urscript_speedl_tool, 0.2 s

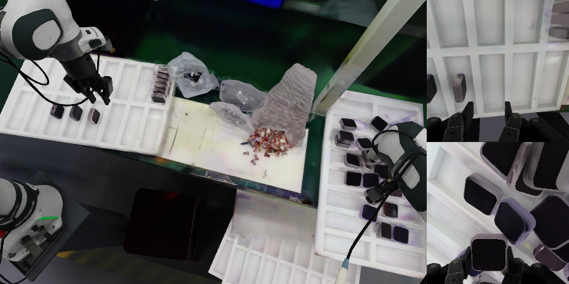R 487 797 112, -10 95 -30, 90 22 38, 48. L -351 724 396, 6 96 -27, 98 -11 -18, 46. Camera 853, 0 94 34, 100 0 0

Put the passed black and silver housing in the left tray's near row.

speedl(in_tool([0.046, -0.045, -0.173, 0.00, 0.10, -0.12]), a=5) # right
rq_move(233) # right
speedl(in_tool([-0.005, 0.221, 0.002, -0.38, -0.08, 0.26]), a=5) # left
rq_move(124) # left
